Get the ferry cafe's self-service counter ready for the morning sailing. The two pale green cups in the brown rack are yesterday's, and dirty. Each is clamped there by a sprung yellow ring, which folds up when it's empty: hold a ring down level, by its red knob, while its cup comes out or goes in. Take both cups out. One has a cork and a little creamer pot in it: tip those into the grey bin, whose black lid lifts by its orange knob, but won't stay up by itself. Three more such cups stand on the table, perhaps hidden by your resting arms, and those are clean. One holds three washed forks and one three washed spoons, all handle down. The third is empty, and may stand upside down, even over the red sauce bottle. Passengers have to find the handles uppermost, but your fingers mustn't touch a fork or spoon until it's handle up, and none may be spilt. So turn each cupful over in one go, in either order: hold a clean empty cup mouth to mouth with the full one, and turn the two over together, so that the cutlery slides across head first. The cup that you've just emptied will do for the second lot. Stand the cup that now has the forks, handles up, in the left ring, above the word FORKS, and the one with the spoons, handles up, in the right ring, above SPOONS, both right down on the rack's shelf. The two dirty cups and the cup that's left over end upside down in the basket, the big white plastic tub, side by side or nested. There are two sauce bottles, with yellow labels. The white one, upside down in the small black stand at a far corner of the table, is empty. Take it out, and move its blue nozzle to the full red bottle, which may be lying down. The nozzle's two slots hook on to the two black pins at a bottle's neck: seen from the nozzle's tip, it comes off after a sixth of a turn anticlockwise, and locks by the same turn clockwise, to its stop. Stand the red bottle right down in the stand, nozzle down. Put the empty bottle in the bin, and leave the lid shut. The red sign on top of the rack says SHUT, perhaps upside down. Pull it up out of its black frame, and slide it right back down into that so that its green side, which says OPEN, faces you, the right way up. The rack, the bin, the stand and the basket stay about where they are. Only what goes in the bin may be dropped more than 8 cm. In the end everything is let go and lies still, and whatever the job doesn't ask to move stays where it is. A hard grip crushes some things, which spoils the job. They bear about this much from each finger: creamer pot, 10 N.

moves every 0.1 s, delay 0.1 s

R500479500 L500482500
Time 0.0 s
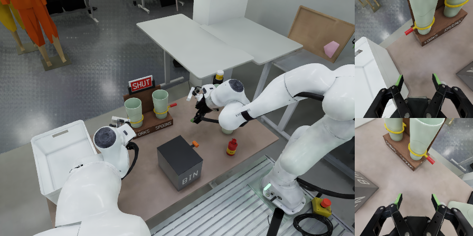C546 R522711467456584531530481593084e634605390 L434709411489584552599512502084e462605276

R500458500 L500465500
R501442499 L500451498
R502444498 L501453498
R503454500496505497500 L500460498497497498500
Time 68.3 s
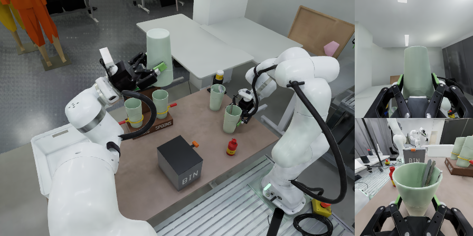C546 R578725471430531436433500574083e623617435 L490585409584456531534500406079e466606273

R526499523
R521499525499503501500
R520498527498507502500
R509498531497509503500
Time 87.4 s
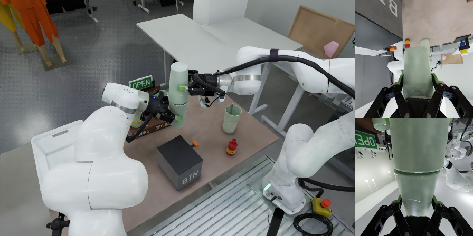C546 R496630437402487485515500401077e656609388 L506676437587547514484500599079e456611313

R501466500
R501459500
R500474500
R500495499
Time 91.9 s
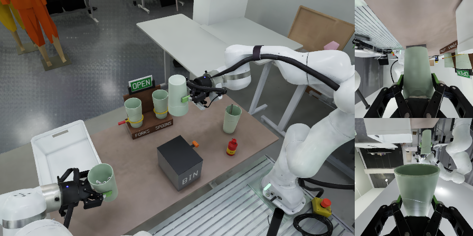C546 R496640423420493441560499420077e643606398 L435693354574546549444501583079e472610259

R501528481500480500490 L481514476500496500490
R502528481499481500490 L481515476500496500490
R502528482499481500490 L482517477501496500490
R503528482499481500490 L482519477501496500490
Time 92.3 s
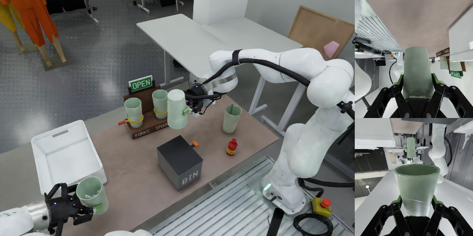C546 R496653414440493421580498440077e625606405 L426699344570546554438501579079e471609260

R503530486499480501490 L485524481501496499490
R503533490499480501490 L486526484501496500490
R502532495499481501490 L492530491500497500490
R502528499499484502490 L497528496500497500490
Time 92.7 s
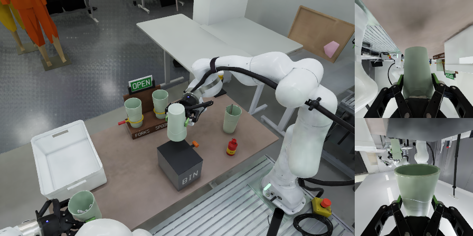C546 R497666408465490407594498465077e605612411 L420709336567545559434501575079e465608264

R502519500500488502490 L500521500
R502515500500494500490 L500516501
R501512499 L500513501
R502512499 L500514502
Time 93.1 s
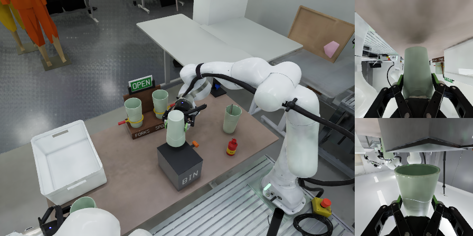C546 R498674408478488403598499478077e592619415 L419717335566545560432501574079e460607268

R501512499 L501511502
R501507499 L501506502
R501506499 L501505501
R501506499 L501506501
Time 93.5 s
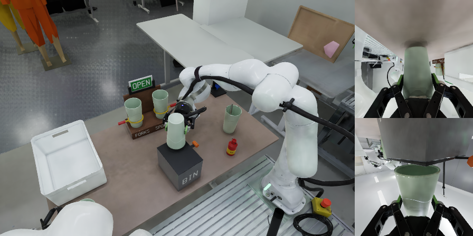C546 R498678408478488403597499478077e590620416 L419721335566545560432501574079e456606271

R501509499 L501508502
R501509499 L501507502
R501507499 L501506502
R501503499 L501503501
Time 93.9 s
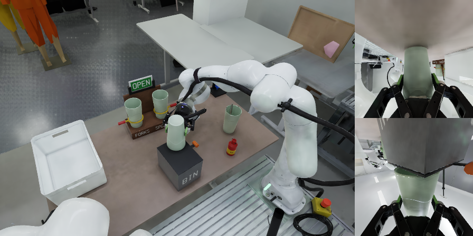C546 R498681408478488403597499478077e589621416 L419724335566545560432501574079e454606273

L501502501
L501502501
L501502501
L501502501
L501502501
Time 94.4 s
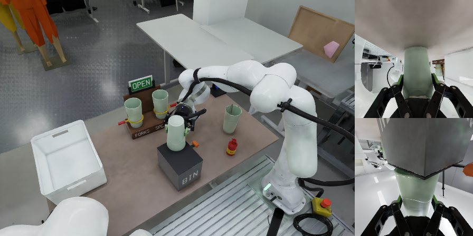C546 R498682408478488403598499478077e589621417 L419724335566545560432501574079e453606273

L501502501
L501502501
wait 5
R500501500500500501514 L500502500500500501514
R500501500500500501506 L500502500500500501505
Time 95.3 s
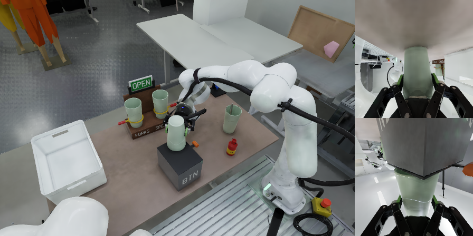C546 R498682408478489403598499478077e589621416 L419724336566545560432501574079e453606273

R500501500500500500506 L500502500500500500505
hold
L499497500
L499497500
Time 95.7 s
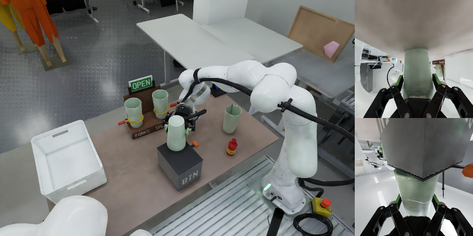C546 R498682408478489403598499478083e589621416 L420725336566545560432500574084e453606274

L501498499
hold
hold
hold
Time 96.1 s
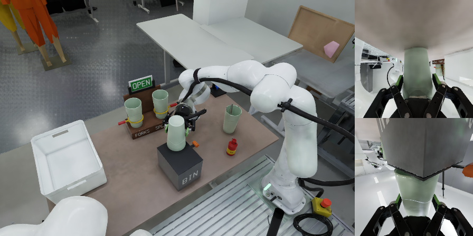C546 R498682408478489403598499478083e589621416 L419724336566545560432500574084e452606274

hold
R500497502 L489500490
R501494504 L479500481
R501493505 L472500475
R501493504 L474500477
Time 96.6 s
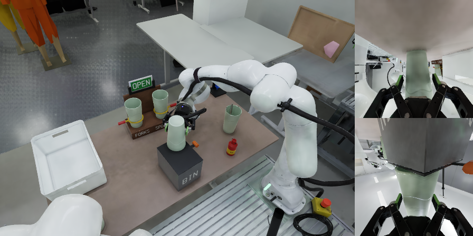C546 R498680410478488403598499478083e589621417 L413724329565545561432500573084e450606275

R501494502 L478489481500501501500
R502493502 L482477483
R502495502 L490480490
R501496503 L502480500499500502500
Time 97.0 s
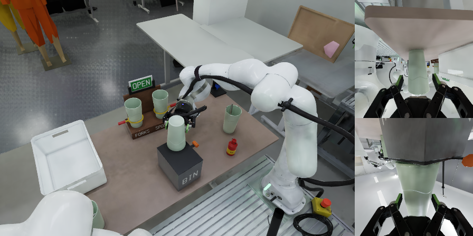C546 R498678411478488403598499478083e590621417 L405719323565546560432500574084e449607275

R501496502 L509476508
R501494503 L511465510500500503500
R502495502 L507477504
R502495502 L509482507499501502500
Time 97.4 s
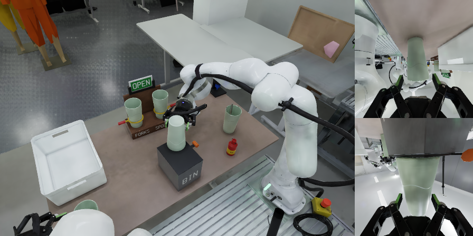C546 R499676412478488403598499478083e591620417 L408706325564548561432497573084e462607266

R502495502 L512478512499502502500
R502494503 L515469514499501503500
R501495503 L511480508
R501495503 L511484510500500502500
